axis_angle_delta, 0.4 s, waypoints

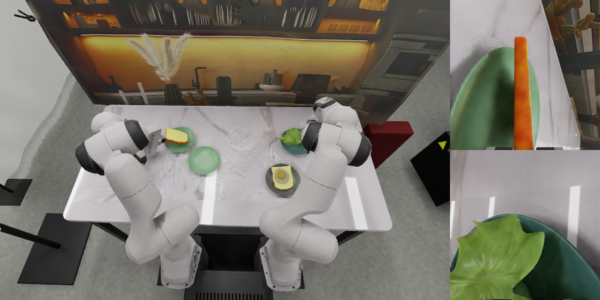R 617 -414 44, 10 61 -79, 6 -79 -61, 18. L 557 373 80, 52 -73 -44, 25 -36 90, 14. Camera -199 -8 1183, 53 3 -85, 2 -100 -2

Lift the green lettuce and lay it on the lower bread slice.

right position: 0.4 0.0 -0.5; rotation: -0.47 -0.07 -0.88 1.3; gripper: 1.8
left position: 0.2 0.2 0.0; rotation: 0.50 0.80 -0.35 0.4; gripper: 1.4
